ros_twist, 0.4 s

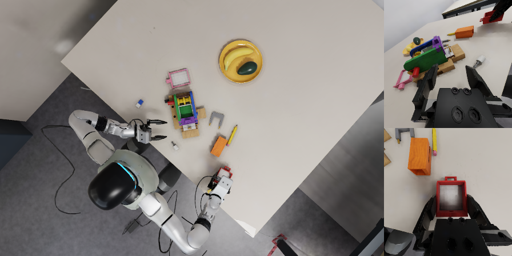R 245 -282 36, 67 19 -72, 29 -96 2, 60. L 210 49 64, 72 -65 -26, -69 -60 -40, 61. Camera 266 -65 1327, 3 3 -100, 71 -70 0

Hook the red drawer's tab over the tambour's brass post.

right_twist: {linear: {x: 0.012, y: 0.128, z: 0.116}, angular: {x: 0.00, y: -0.01, z: 0.46}}
right_gripper: {position: 0.018}
left_twist: {linear: {x: 0.000, y: 0.000, z: 0.000}, angular: {x: 0.00, y: 0.00, z: 0.00}}
left_gripper: {position: 0.060}
